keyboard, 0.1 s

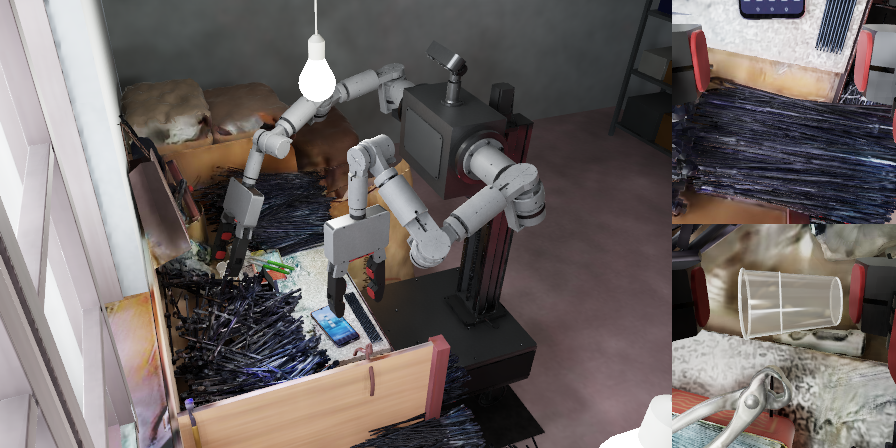R -378 1248 1582, -31 90 -30, -52 10 85, 106. L 57 1121 1249, 1 100 -3, 88 0 48, 106. Camera 1288, 0 56 83, 100 0 0

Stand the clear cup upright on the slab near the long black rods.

R> f4
